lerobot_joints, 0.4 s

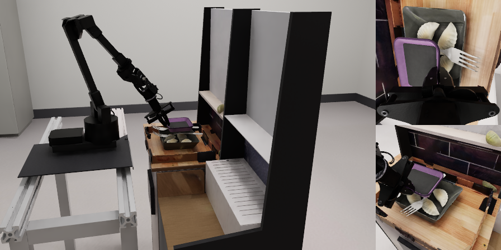R joints 21 -17 66 -36 17 -36, 208 47 68, 47 -1 -88, -88 0 -47, 3. Camera 45 -1062 451, 20 92 -33, 98 -21 0
{"j1.pos": 20.8, "j2.pos": -16.6, "j3.pos": 66.1, "j4.pos": -35.8, "j5.pos": 16.8, "j6.pos": -36.5, "grip.pos": 6}

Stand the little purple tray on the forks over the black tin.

{"j1.pos": 19.9, "j2.pos": -16.1, "j3.pos": 66.7, "j4.pos": -34.0, "j5.pos": 15.7, "j6.pos": -37.9, "grip.pos": 0}
